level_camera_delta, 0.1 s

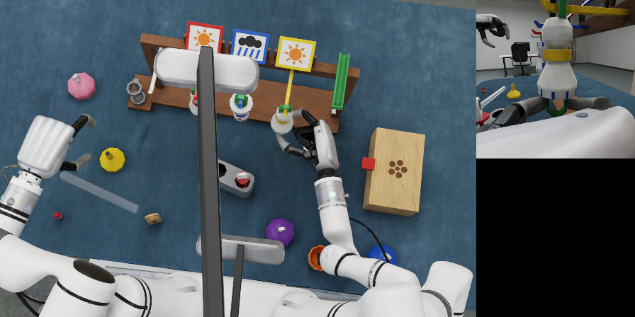R 93 1212 397, -91 -4 41, 41 2 91, 25, tips -1 95 124, -16 118 151, -14 79 81, -30 80 71, -46 83 61. L -294 1113 335, 62 74 27, 21 -49 85, 54, tips 2 82 134, 19 131 150, 18 80 81, 34 81 71, 54 79 71. Camera 1354, 0 97 26, 100 0 0

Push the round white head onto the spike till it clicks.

R502505505500500500475i500500500 L500500500500500500506t500500500i500500500
